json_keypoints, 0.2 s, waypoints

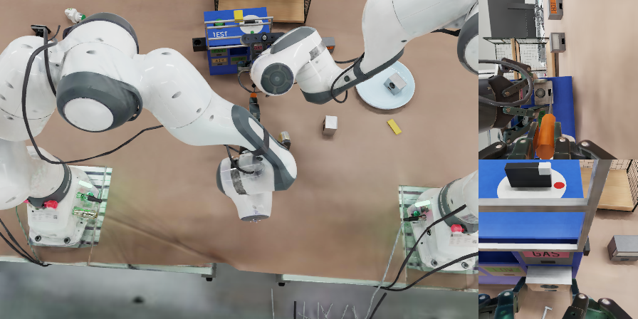R 407 0 79, 63 9 -77, 14 -99 0, 50. L 267 12 85, 98 5 -18, -18 2 -98, 18. Camera -250 19 1061, 34 2 -94, 6 -100 0
{"right": {"points": [330.7, -10.5, 170.9, 401.9, 34.9, 78.6, 411.4, -34.9, 78.5]}, "left": {"points": [148.7, 5.8, 106.5, 263.4, 12.4, 67.0, 270.0, 11.8, 103.9]}}

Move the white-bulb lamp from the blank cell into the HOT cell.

{"right": {"points": [318.9, -13.6, 169.9, 391.5, 24.1, 77.6, 398.9, -31.8, 77.8]}, "left": {"points": [136.9, 8.2, 106.9, 253.3, 14.4, 76.5, 256.7, 14.0, 96.2]}}
